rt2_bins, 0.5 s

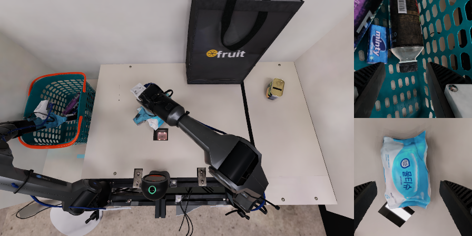R 324 62 227, 19 16 -97, 65 -76 0, 93. L 352 500 94, 47 -43 -77, -10 -90 43, 59. Camera 112 -43 812, 30 0 -95, -1 -100 0

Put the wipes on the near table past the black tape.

0 133 136 104 131 129 126 1 130 115 107 105 131 139 127
